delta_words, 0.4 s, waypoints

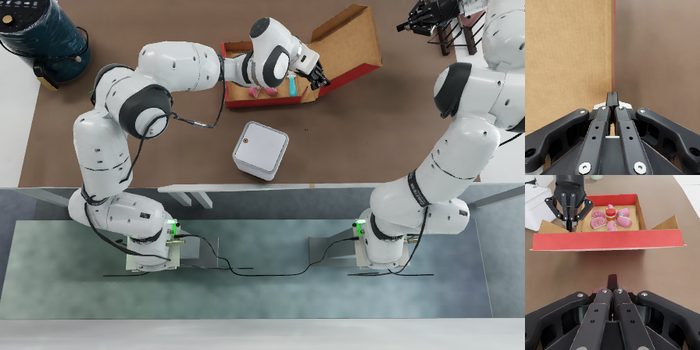R 449 910 756, -84 54 -7, -6 3 100, 0. L 217 1015 620, 66 75 -3, 2 -6 -100, 3. Camera 1131, 0 96 27, 100 0 0

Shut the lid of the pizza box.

R left 12 down 43 near 12 tipaway 1 cw 1 tipleft 8 L right 0 tipaway 0 close 3
